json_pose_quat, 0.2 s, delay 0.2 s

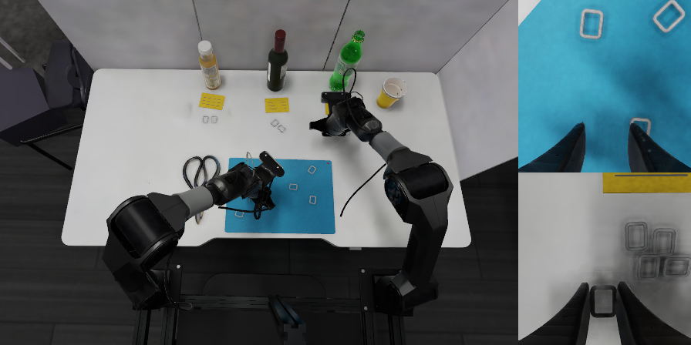R 461 -175 44, 24 -2 -97, 0 -100 2, 18. L 259 42 50, 14 -16 -98, -73 -69 1, 30. Camera 40 47 912, 30 -1 -95, 2 -100 1
{"right": {"position": [0.461, -0.175, 0.044], "rotation": [0.009, 0.992, 0.002, 0.123], "gripper": 0.018}, "left": {"position": [0.259, 0.042, 0.050], "rotation": [0.046, 0.913, -0.393, 0.098], "gripper": 0.030}}

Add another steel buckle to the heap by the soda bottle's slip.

{"right": {"position": [0.481, -0.192, 0.026], "rotation": [0.003, 0.993, 0.000, 0.120], "gripper": 0.005}, "left": {"position": [0.234, 0.026, 0.042], "rotation": [0.053, 0.894, -0.433, 0.103], "gripper": 0.032}}
